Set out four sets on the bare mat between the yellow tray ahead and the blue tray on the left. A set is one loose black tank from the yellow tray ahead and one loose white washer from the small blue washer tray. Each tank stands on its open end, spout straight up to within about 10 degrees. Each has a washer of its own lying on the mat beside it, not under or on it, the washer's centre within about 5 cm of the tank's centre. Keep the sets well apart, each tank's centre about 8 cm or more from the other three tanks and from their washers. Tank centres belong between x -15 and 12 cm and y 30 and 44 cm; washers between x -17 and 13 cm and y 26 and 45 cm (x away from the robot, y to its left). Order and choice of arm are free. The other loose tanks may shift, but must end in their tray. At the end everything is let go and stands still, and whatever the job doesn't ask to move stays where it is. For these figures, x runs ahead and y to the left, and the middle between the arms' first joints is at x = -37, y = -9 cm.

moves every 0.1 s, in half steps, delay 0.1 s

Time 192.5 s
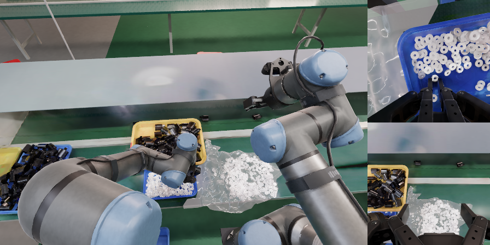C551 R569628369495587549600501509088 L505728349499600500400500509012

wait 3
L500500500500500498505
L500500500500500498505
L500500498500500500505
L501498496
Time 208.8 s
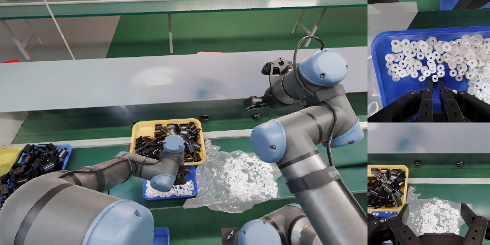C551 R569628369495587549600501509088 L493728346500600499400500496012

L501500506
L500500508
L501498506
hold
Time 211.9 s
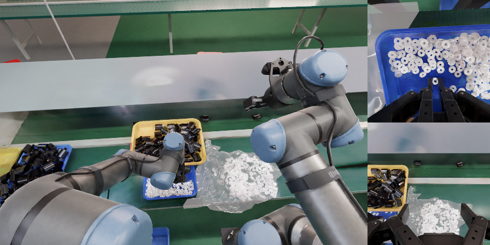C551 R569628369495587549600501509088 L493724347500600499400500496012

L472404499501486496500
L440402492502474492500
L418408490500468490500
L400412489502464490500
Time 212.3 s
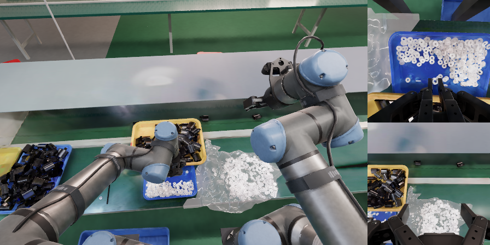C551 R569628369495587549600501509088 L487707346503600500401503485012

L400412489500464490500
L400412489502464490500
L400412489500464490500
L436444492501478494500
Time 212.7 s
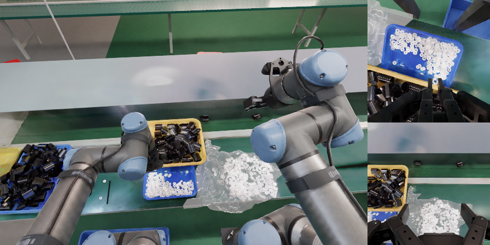C551 R569628369495587549600501509088 L469692344509600501407509463012

L472474497500490498500
hold
hold
hold
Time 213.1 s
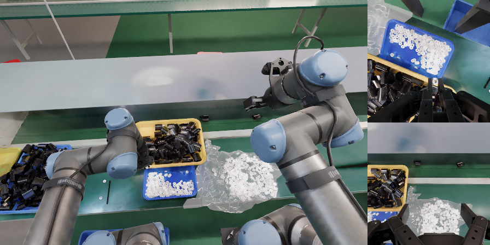C551 R569628369495587549600501509088 L463687343511599502410511457012

hold
L488504510500498500500
L455514532500486502500
L405534559500470502500
L350552577497454504500
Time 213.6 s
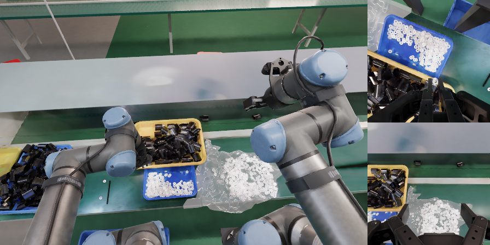C551 R569628369495587549600501509088 L459688347510599503413510453012

L304570576497442506500
L266584560495434507500
L241596531495428507500
L234604495493428505500
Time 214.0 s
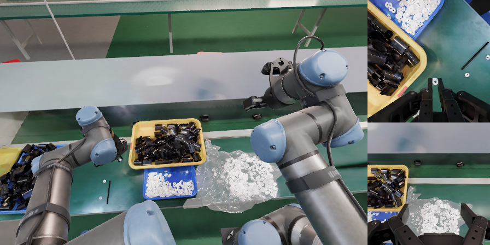C551 R569628369495587549600501509088 L423701359505600504435506424012

L245604458493430505500
L271598431493436505500
L311588416495444503500
L358570421496456501500
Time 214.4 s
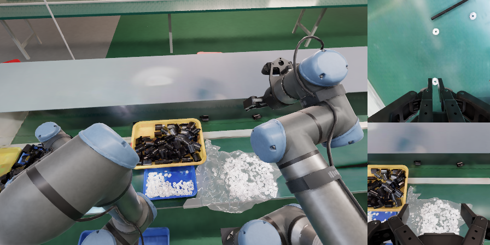C551 R569628369495587549600501509088 L379719352501600501472501404012

L415544445498472502500
L464520475498488500500
L491504494
hold
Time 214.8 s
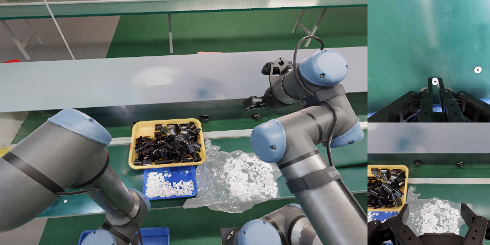C551 R569628369495587549600501509088 L364726343500600500488500401012

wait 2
L498502500
L500504500
L500506500
L500506500
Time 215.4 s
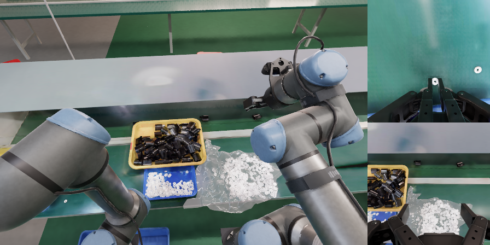C551 R569628369495587549600501509088 L364727343500600500488500401012

L500506500
L500506500
L502506500
L502508500
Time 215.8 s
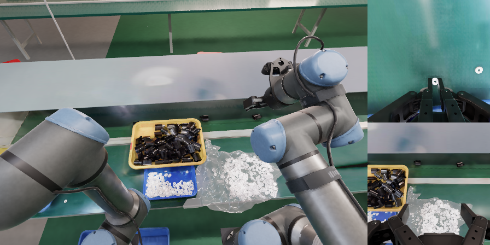C551 R569628369495587549600501509088 L364728343500600500488500401012

L502506500
hold
hold
hold
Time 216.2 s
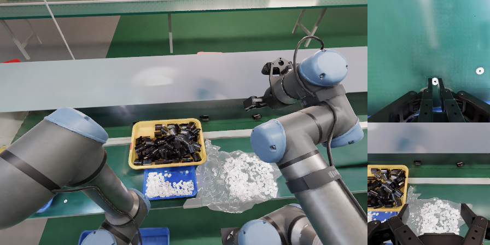C551 R569628369495587549600501509088 L364728343500600500488500401012

hold
L500500500500500500528
L500500500500500500528
L500478500500500500527
L500454500500500500516
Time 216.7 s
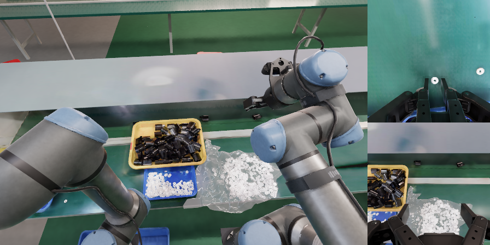C551 R569628369495587549600501509088 L364728343501600500488500401029

L507420507502494502500
L515404517503488505500
L541398539505480505500
L560404557507476505500
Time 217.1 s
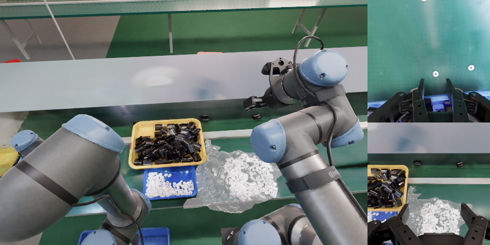C551 R569628369495587549600501509088 L366715345499600501493501400040

L548442544506484503500
L520474520504494503500
hold
hold
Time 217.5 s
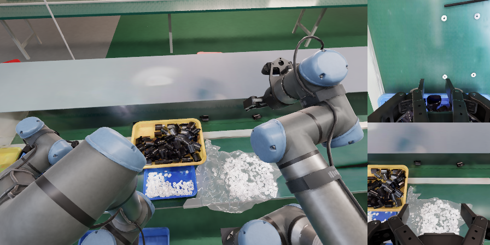C551 R569628369495587549600501509088 L373705351497600503501503400040

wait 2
L503498507
L517498530
L539498563500498500500
L565498596502498502500
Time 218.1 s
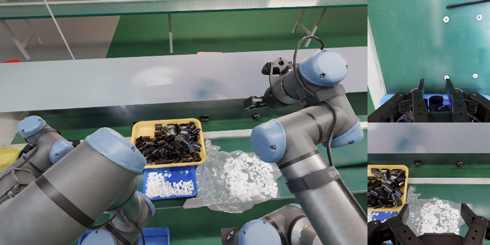C551 R569628369495587549600501509088 L375705354497600504501504400040

L591498620502496502500
L622500638504496503500
L653504646504496501500
L682506644506496501500
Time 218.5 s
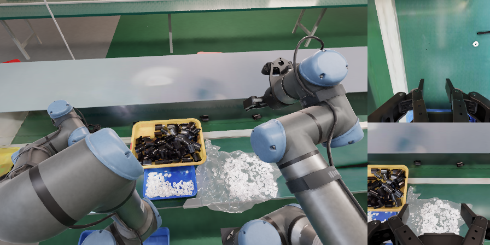C551 R569628369495587549600501509088 L393705376496600505503505400040

L706508634506496501500
L726512618506496501500
L736514597506498499500
L733516570507498497500
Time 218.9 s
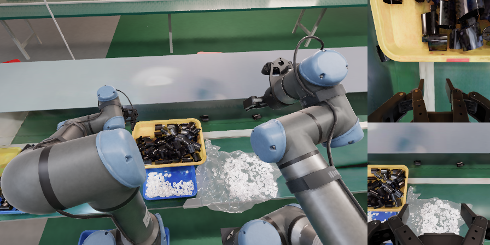C551 R569628369495587549600501509088 L430707399495600509505509401040

L717514547507498497500
L688514527
L646512514502498498500
L593508506
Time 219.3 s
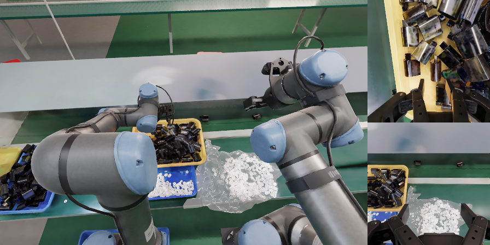C551 R569628369495587549600501509088 L467709407497599512507512401040

L540504502
L510500502
L500502502
hold
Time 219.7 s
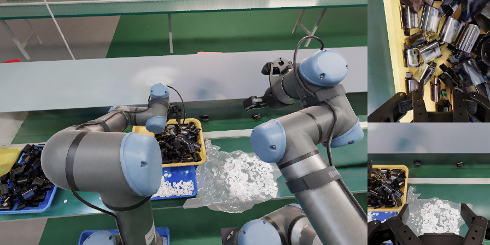C551 R569628369495587549600501509088 L476710408497599512507513401040

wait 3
L500504500502500500470
L500510498502500500470
L500512498500500500471
L500512498500498500486
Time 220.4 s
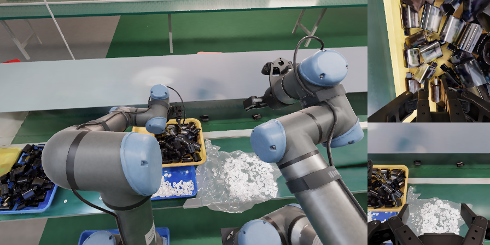C551 R569628369495587549600501509088 L476711408497599513507513401016

L500510498
L500508498
L500508498
L500508498
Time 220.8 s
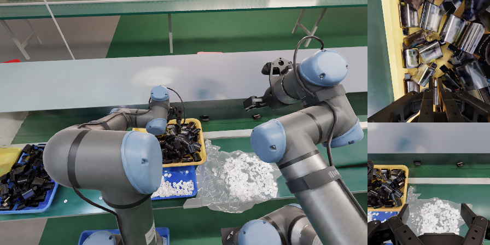C551 R569628369495587549600501509088 L476712408497599513508514401009

L500508498
L500508498
L500508498
L500508498
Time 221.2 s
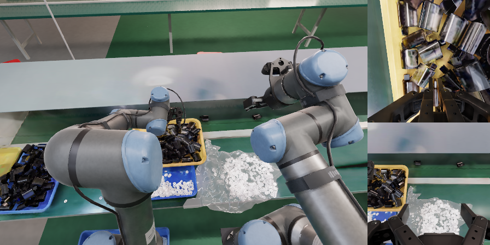C551 R569628369495587549600501509088 L476713408497599513508514401009

L500506498
L502506500
L502508500
L500508500
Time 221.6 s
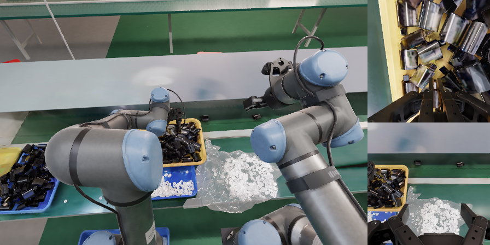C551 R569628369495587549600501509088 L476715408497599513508514401009

L500506500
L500506498
L500508498
L500508500
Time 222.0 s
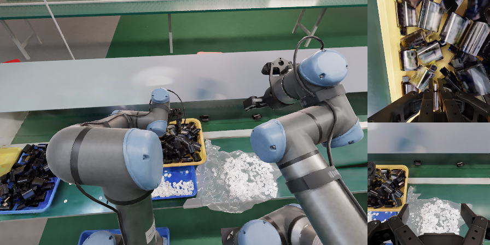C551 R569628369495587549600501509088 L476715408497599513508514401009

L500506500
L500504500
hold
hold
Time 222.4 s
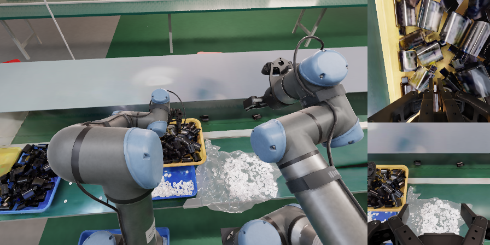C551 R569628369495587549600501509088 L476716408497599513508514401009

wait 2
L500500498500500500490
L500500498500502500490
L500500500500500500491
L500500500500500500495
L500500500500500500495
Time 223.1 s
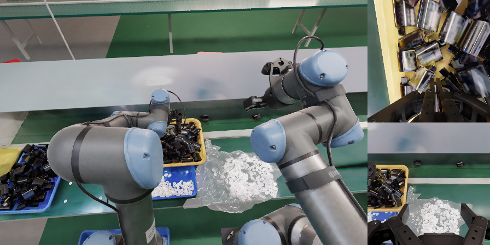C551 R569628369495587549600501509088 L476717408497599513508514401005

L500500500500500500495
L500494500
L500488500
L500464500
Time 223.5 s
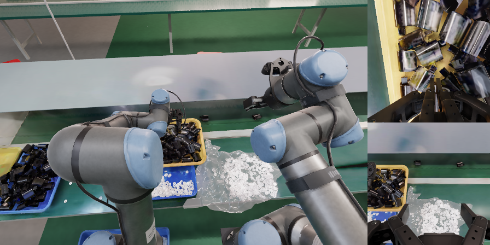C551 R569628369495587549600501509088 L476716408497599513508513401005

L500444502
L489418492495506493495
L480406480492512486495
L460406464487520475495
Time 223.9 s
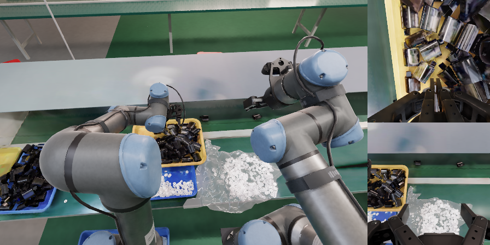C551 R569628369495587549600501509088 L475707407499599511506511401005

L450416452485524471495
L439424445482528468495
L442424444484528468495
L441424446484526468495
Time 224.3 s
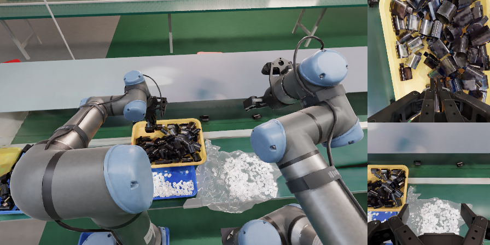C551 R569628369495587549600501509088 L466692398518598500492501400005

L442424444484526468495
L441422446482526468495
L442422444482528468495
L442424444482526466495
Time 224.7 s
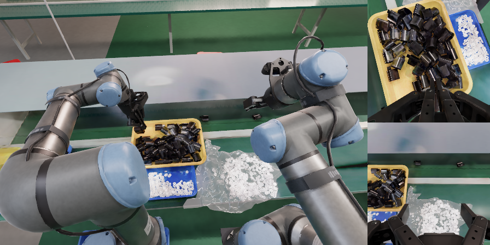C551 R569628369495587549600501509088 L455679388536592484475493403005

L440426443484526466495
L462452466490516480495
L482478486496508491495
hold
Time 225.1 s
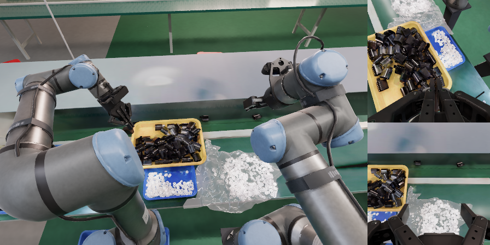C551 R569628369495587549600501509088 L446668379548583471461490408005

hold
hold
hold
L491510494498502500495
L461544478486510497495
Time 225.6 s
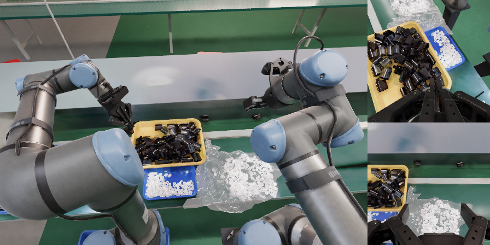C551 R569628369495587549600501509088 L446668379548583471461490409005

L423590448471520492495
L388628417456532485495
L370642385448540474495
L365638359443546458495
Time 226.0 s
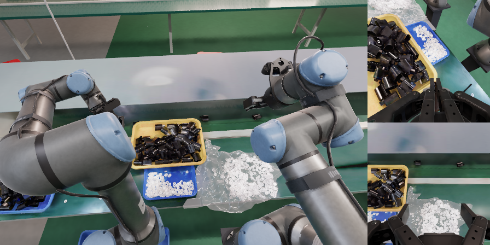C551 R569628369495587549600501509088 L432684369547573450448477418005

L368624344444548444495
L377604339448544433495
L391582350455538428495
L412562369463530430495
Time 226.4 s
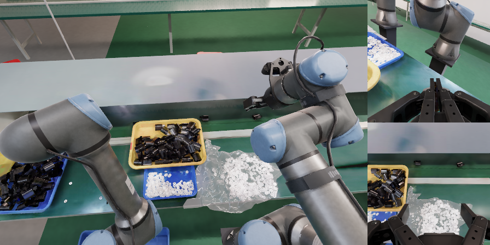C551 R569628369495587549600501509088 L409705342546533418419477446005

L434544399473522440495
L459528437483514460495
L481512472492506480495
L495502493497502495495
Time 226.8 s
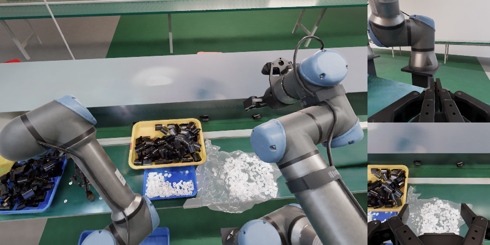C551 R569628369495587549600501509088 L397713326541505409409499459005

hold
hold
hold
L500502498
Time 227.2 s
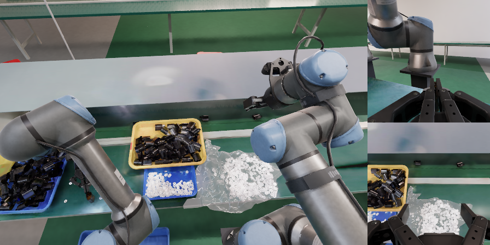C551 R569628369495587549600501509088 L397713325541503409409500459005

L500504498
L500506500
L500508500
L500506500
L500506500
L500506500
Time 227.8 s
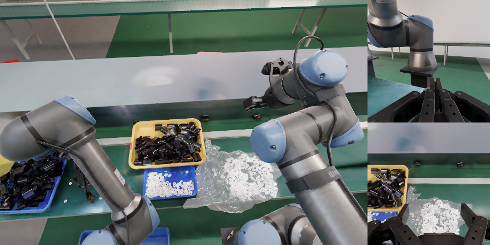C551 R569628369495587549600501509088 L397714325541503409409500459005

L500508500
L500506500
L500506500
hold
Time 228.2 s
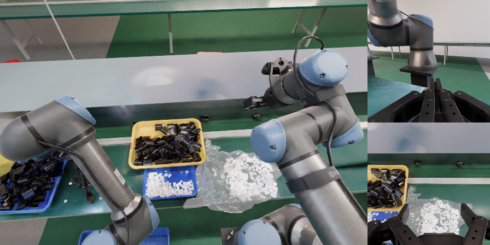C551 R569628369495587549600501509088 L397715325541503409409500459005

hold
hold
hold
L500500500500500500535
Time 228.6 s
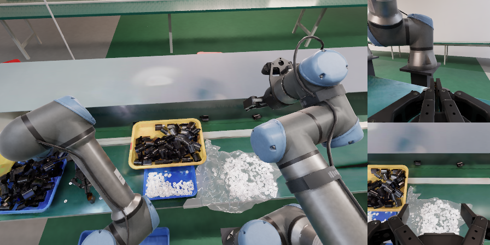C551 R569628369495587549600501509088 L397715325541503409409500459005

L500500500500500500535
L500480500500500500535
L500460500500500500523
L511426508509500504511
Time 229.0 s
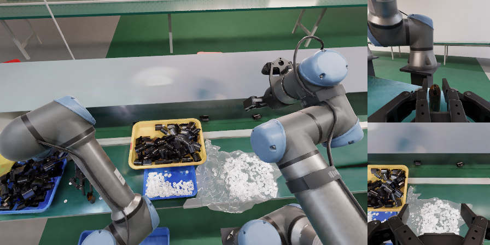C551 R569628369495587549600501509088 L397714325541503409409500459034

L521410518518502510500
L531422527531502516500
L531448527535502519500
L530468526540502522500
